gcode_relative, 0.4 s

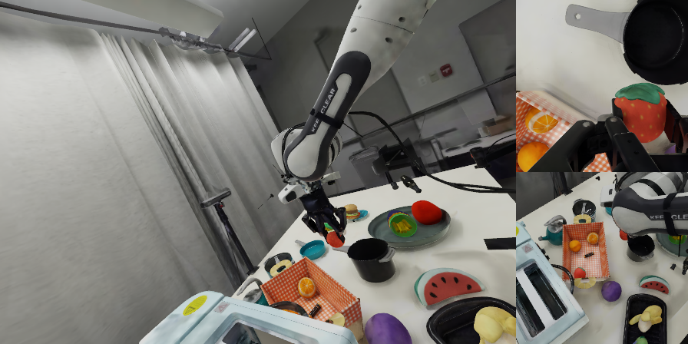R 644 -71 159, -1 -6 -100, -100 4 0, 40. Camera 343 449 469, 66 -75 -6, -69 -58 -44

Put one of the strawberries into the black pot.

G91 G1 X-24.9 Y-25.3 Z-15.9 A-1.5 B0.4 C1.2 S0.4
